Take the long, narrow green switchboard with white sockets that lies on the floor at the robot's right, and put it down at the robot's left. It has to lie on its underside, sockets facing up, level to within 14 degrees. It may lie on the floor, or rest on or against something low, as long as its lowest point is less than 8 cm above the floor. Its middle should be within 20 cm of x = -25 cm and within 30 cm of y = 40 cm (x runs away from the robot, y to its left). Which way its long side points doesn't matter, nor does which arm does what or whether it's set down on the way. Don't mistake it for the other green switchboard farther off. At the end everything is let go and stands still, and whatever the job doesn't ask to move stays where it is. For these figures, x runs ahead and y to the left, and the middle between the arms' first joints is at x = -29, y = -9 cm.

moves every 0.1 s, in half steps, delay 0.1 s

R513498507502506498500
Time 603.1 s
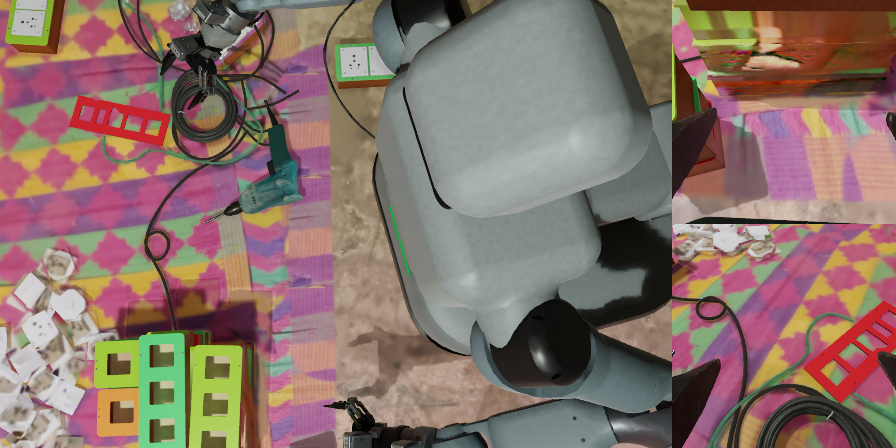C581 R410799372436558450437498578101e549732404 L491800191419559500499500600101e630717219

R526498515503510495500
R552496525506518491500
R569492534508526489500
R594490539507534485500
R605486545508540481500
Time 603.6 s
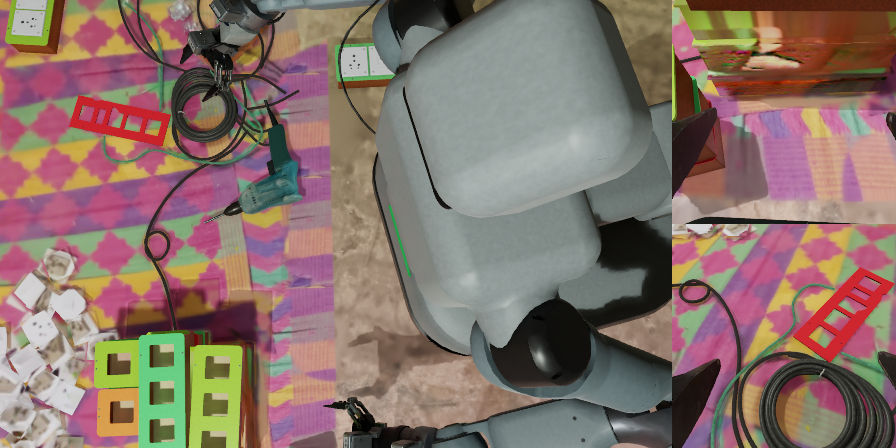C581 R424799380434567467454499589101e563729400 L491800191419559500499500600101e630717219

R613484547508540479500
R612482543508540481500e598460456
R611484544506540481500e588456456
R614488541504540478500
R612488543502542478500
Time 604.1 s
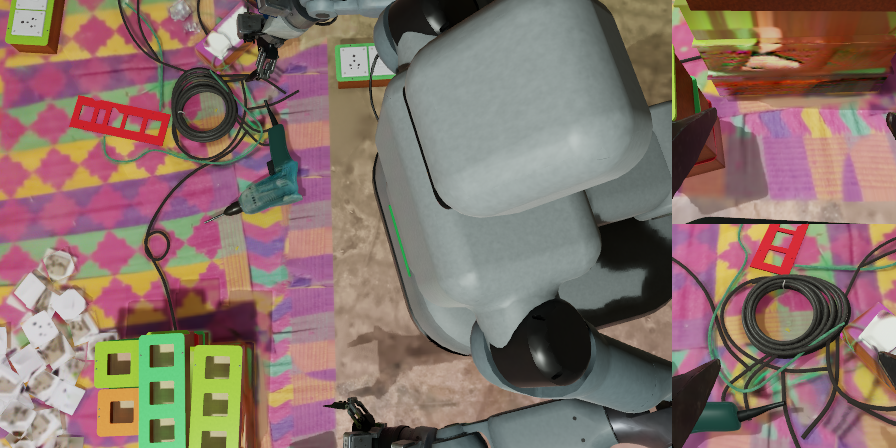C581 R454797393441581495492500600101e586718392 L491800191419559500499500600101e630717219

R616490541500540478500e548382534
R621494540499538475500e540392522
R621496540499540475500
R619496538496540477500
R617496535494540478500e534428484
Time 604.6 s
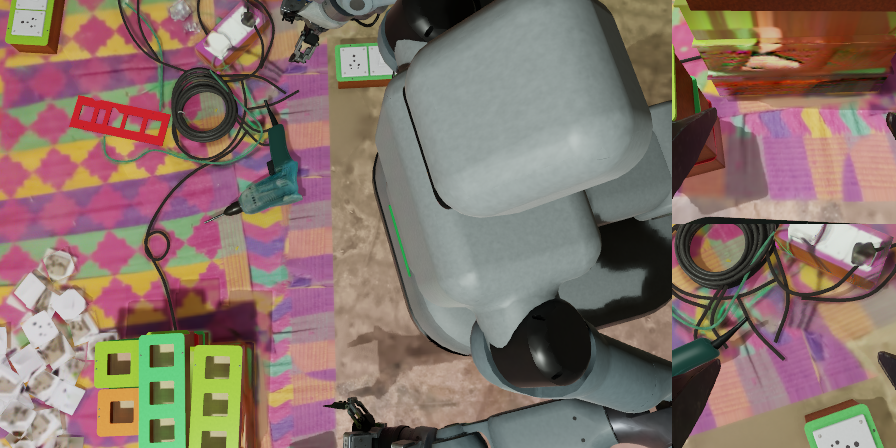C581 R484797403461591512529501596101e598697392 L491800191419559500499500600101e630717219

R609496536494538480500e527432487
R599496534493534482500
R582498526494528487500
R567498521496524489500e508448500
R548500516496516491500e493440523
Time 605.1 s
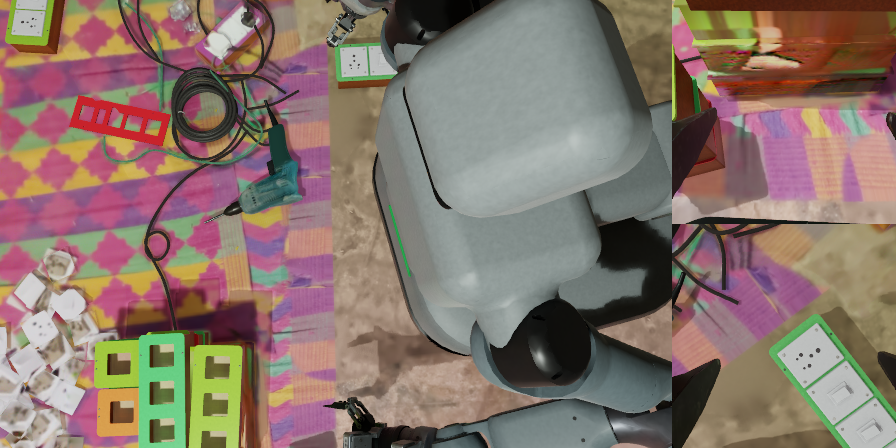C581 R507796410478596514556501583101e604685388 L491800191419559500499500600101e630717219

R536500515497510493500
R518500510500506498500
R507500505e496484509
Re493486513
hold
